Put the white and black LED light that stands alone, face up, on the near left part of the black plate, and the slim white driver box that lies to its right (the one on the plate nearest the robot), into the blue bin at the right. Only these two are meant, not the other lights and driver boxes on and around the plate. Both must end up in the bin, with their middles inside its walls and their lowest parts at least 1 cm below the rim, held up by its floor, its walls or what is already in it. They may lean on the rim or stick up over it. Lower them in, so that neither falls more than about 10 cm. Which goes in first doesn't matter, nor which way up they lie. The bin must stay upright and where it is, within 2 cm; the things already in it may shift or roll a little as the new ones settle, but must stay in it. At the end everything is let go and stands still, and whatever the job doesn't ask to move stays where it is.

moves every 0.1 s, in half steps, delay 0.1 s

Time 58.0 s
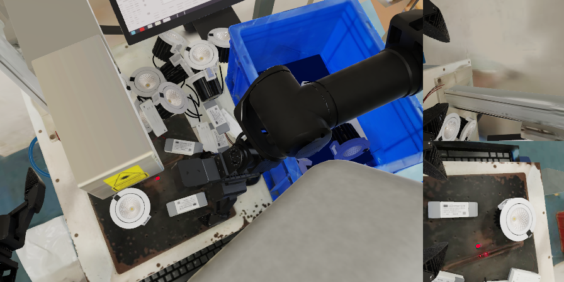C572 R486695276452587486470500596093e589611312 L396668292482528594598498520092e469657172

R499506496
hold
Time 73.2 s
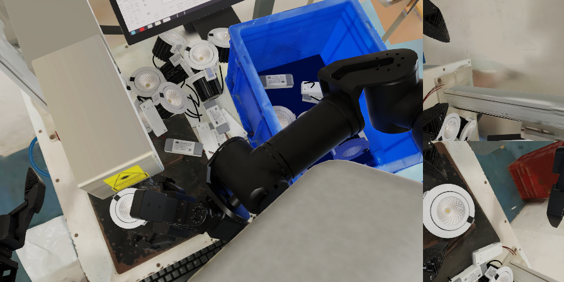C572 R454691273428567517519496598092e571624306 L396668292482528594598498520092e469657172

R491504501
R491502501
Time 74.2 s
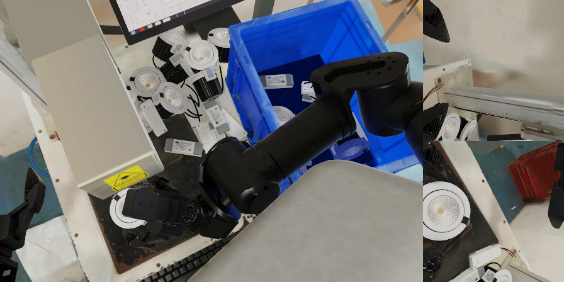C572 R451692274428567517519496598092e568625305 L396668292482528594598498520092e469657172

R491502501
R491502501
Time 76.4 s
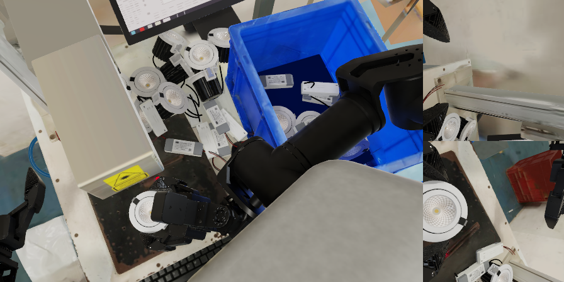C572 R462687271425565515515496599088e580622307 L396668292482528594598498520092e469657172

R519490494
R545468509501496504490
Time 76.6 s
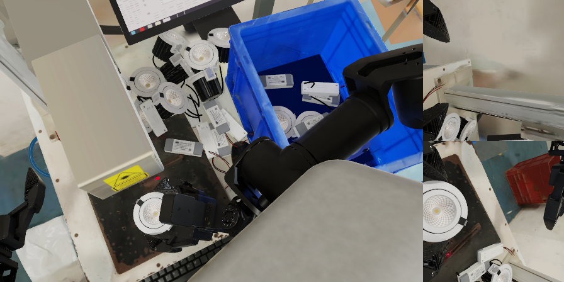C572 R465686270424564514515496599088e584621308 L396668292482528594598498520092e469657172

R573442521500494506490
R578428537
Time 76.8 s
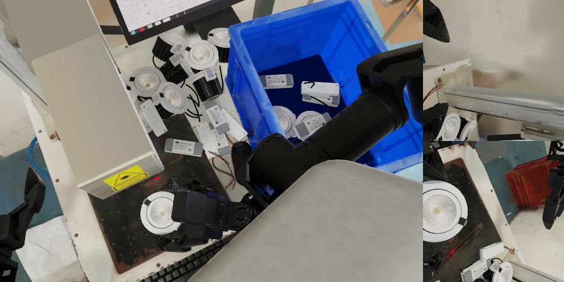C572 R470683271423563512513497599088e590618308 L396668292482528594598498520092e469657172

R571424539
R565418544
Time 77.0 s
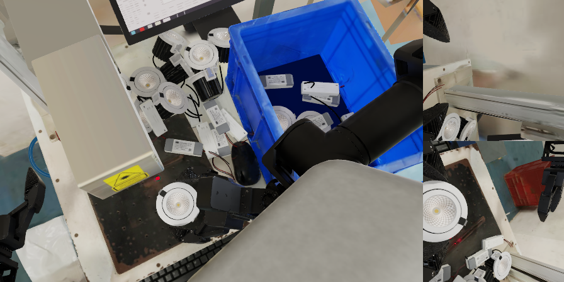C572 R480674275423563511512497599088e603610308 L396668292482528594598498520092e469657172

R564416547503500503490
R563416551
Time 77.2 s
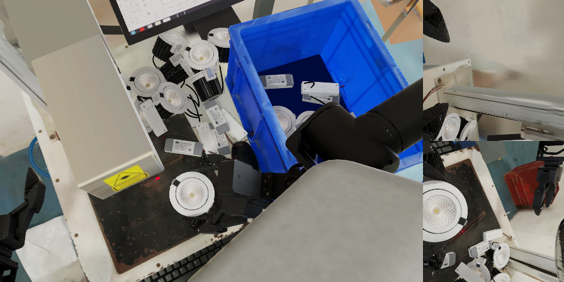C572 R487666280423562511512497599088e613602306 L396668292482528594598498520092e469657172

R562416553
R561416557
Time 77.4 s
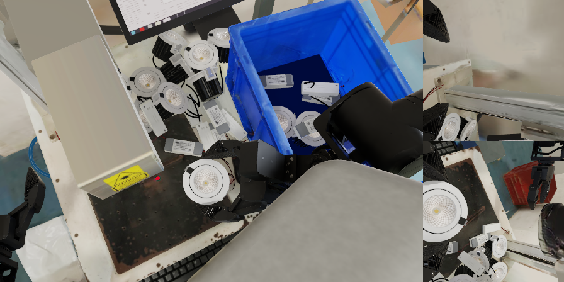C572 R494659284423563510511498599088e624595300 L396668292482528594598498520092e469657172

R560416559
R562420559
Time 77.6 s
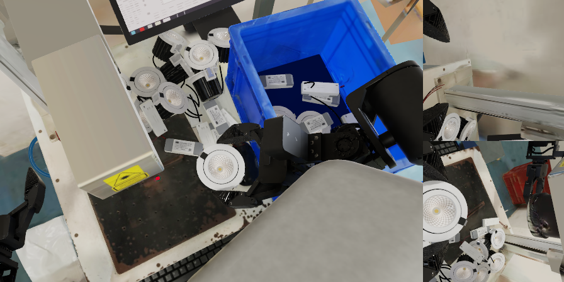C572 R501651289423562510511498599088e633589292 L396668292482528594598498520092e469657172

R563418562
R565422563
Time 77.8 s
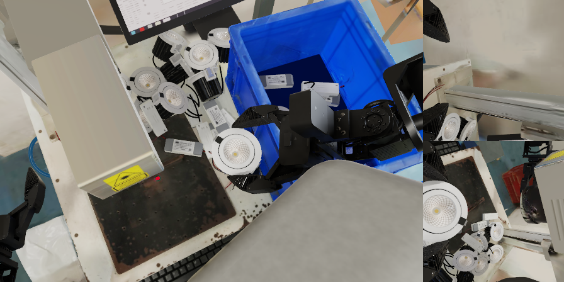C572 R508644294422562510511498599088e641585282 L396668292482528594598498520092e469657172

R565422564506502502490
R566424567
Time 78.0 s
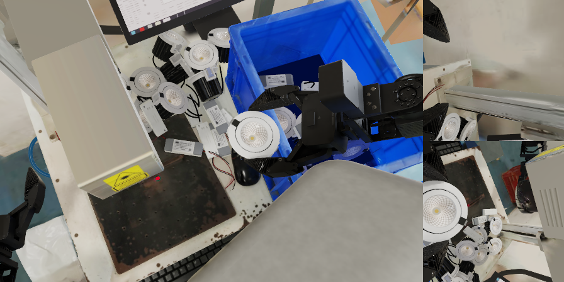C572 R515637300422562509510498599088e645583273 L396668292482528594598498520092e469657172

R566424567506504502490
R568426566
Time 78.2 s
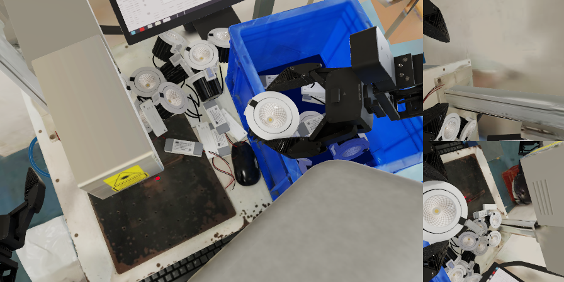C572 R522630305422562510511497599088e648582266 L396668292482528594598498520092e469657172

R568426566
R569428570
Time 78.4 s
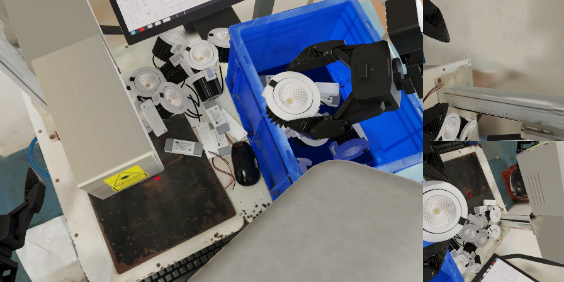C572 R529623311422562510511497599088e650582262 L396668292482528594598498520092e469657172

R570430568
R558440558
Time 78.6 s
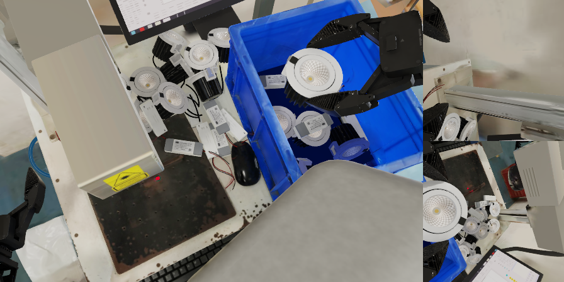C572 R537616317422562511511497599088e650582259 L396668292482528594598498520092e469657172

R549450548
R527472526
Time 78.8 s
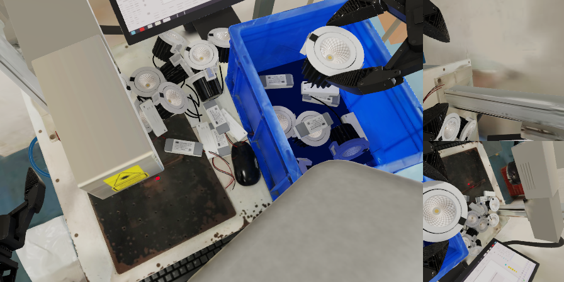C572 R542612322422562511511496599088e650582259 L396668292482528594598498520092e469657172

R509488511
hold
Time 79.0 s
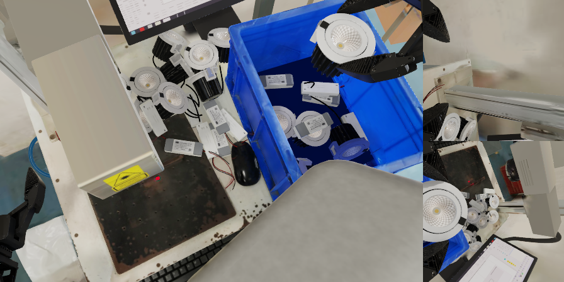C572 R543611323422562512512496599088e650582259 L396668292482528594598498520092e469657172

hold
R494512511e497500508
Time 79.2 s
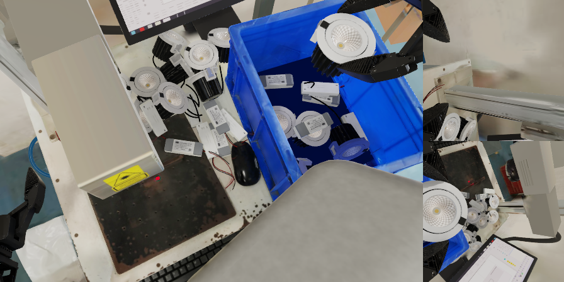C572 R543610323422562512512496599088e650582259 L396668292482528594598498520092e469657172

R483548537e494498523
R474604559499504497490e490498543
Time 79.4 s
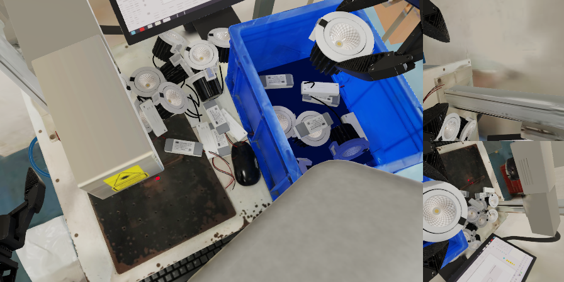C572 R542612326422561513512494599088e650582260 L396668292482528594598498520092e469657172

R472662558496506494490e484502554
R473704535494502492490e480510559
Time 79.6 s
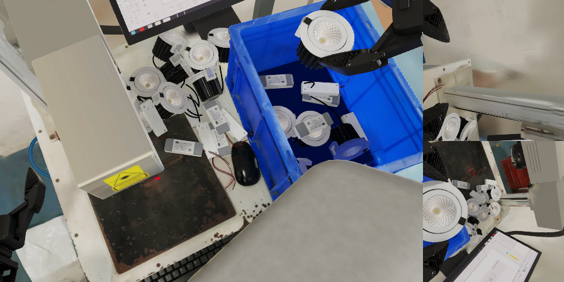C572 R538627335423561516515492599088e648582266 L396668292482528594598498520092e469657172

R481724500492500491490e479516556
R490714463491498490490e479520548
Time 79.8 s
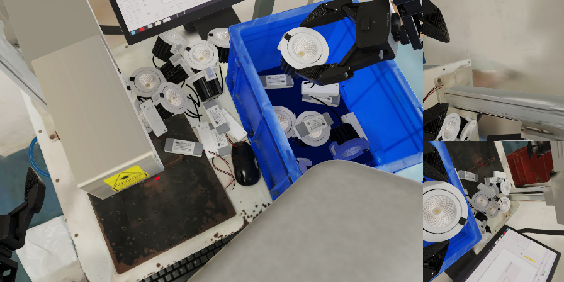C572 R535648338424563517515491599088e646584272 L396668292482528594598498520092e469657172

R500678443491496490490e483522537
R504612453491496495490e488516521
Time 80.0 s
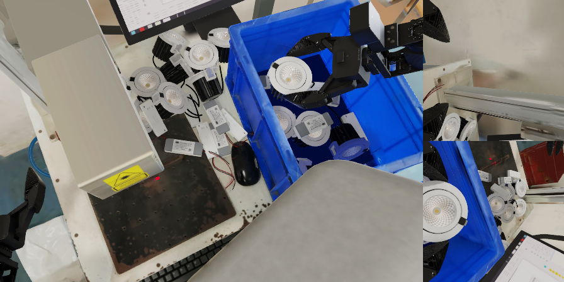C572 R535667332426566514513493599088e645586275 L396668292482528594598498520092e469657172

R502548475e495506509
R500512494
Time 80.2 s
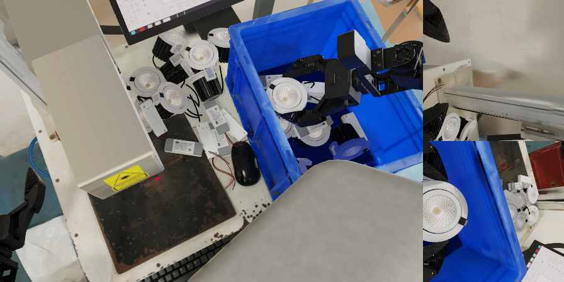C572 R535673329427567512512496599088e644587277 L396668292482528594598498520092e469657172

hold
hold
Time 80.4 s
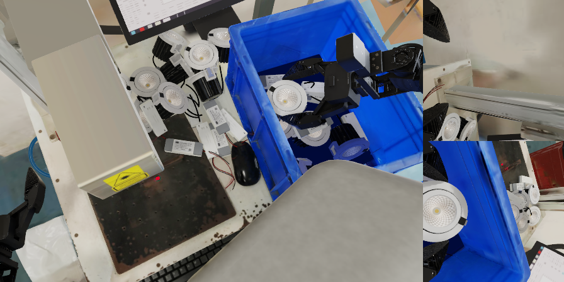C572 R535673329427567512512496599088e644587277 L396668292482528594598498520092e469657172

hold
R500504500
R500506500
